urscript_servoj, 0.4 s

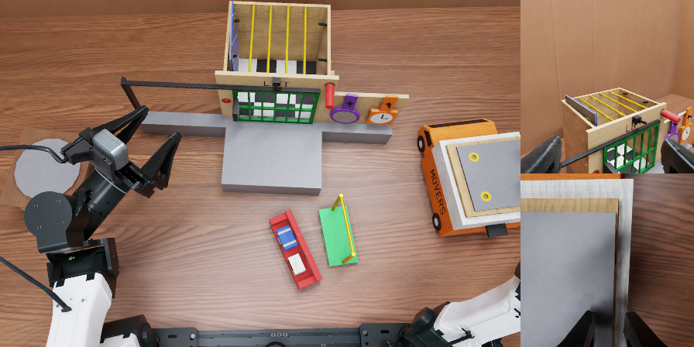R joints -43 107 93 -74 -15 -50, 290 -468 144, 19 14 -97, 13 -98 -12, 20. L joints 10 57 24 45 50 -9, 311 177 306, 76 -64 14, -65 -76 1, 60. Camera 32 31 893, 33 0 -94, -2 -100 0
servoj([-0.7545, 1.8592, 1.6162, -1.2860, -0.2545, -0.8667]) # right
rq_move(199) # right
servoj([0.1800, 1.0005, 0.4138, 0.7871, 0.8731, -0.1558]) # left
rq_move(92) # left

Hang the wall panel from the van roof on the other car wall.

servoj([-0.6897, 1.7633, 1.4858, -1.2413, -0.2512, -0.8008]) # right
rq_move(200) # right
